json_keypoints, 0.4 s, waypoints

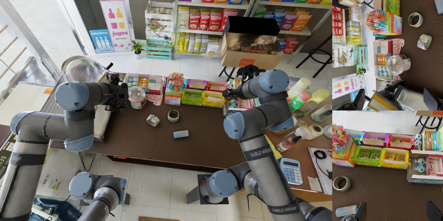R 374 -400 429, 48 -1 -88, -2 -100 0, 88. L 335 139 508, 64 -16 -75, -75 10 -65, 88. Camera -120 -49 1085, 53 -2 -85, -1 -100 1
{"right": {"points": [316.9, -398.5, 534.8, 375.1, -345.7, 429.3, 373.2, -453.3, 429.4]}, "left": {"points": [258.8, 157.8, 598.3, 295.0, 144.3, 472.6, 375.6, 133.3, 543.0]}}

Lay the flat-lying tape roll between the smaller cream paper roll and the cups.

{"right": {"points": [397.0, -315.6, 441.3, 448.6, -258.3, 334.8, 454.4, -365.7, 334.1]}, "left": {"points": [256.9, 158.5, 599.4, 293.7, 145.4, 473.8, 374.1, 134.9, 544.6]}}
